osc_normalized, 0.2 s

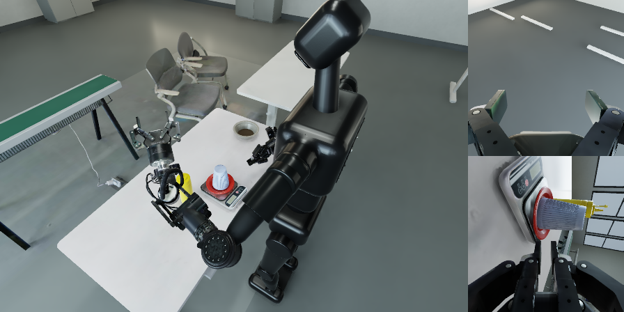R 282 -87 117, 45 82 -36, 17 32 93, 15. L 466 258 534, 70 -55 46, 63 78 -2, 87. Camera -117 664 1010, 39 -59 -71, -83 -55 0

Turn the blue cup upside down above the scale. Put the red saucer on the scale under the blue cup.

[-0.002, 0.001, 0.003, 0.000, 0.000, 0.000, 0.64, 0.000, 0.010, -0.003, -0.003, 0.003, 0.001, -0.99]
